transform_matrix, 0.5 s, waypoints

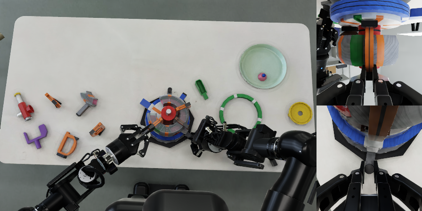R 308 -92 47, 19 41 -89, 92 -40 1, 18. L 315 68 162, 64 -73 -26, 75 66 -1, 12. Camera 140 29 1358, 21 1 -98, 5 -100 0
right matrix: 0.351 0.917 0.190 0.308 0.818 -0.399 0.414 -0.092 0.456 0.010 -0.890 0.047; gripper: 0.018
left matrix: -0.174 0.751 0.638 0.315 0.189 0.661 -0.727 0.068 -0.967 -0.006 -0.256 0.162; gripper: 0.012

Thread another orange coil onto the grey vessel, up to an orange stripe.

right matrix: 0.355 0.919 0.171 0.291 0.814 -0.394 0.426 -0.080 0.459 -0.012 -0.888 0.047; gripper: 0.017
left matrix: -0.173 0.751 0.637 0.315 0.189 0.660 -0.727 0.068 -0.967 -0.005 -0.256 0.161; gripper: 0.000
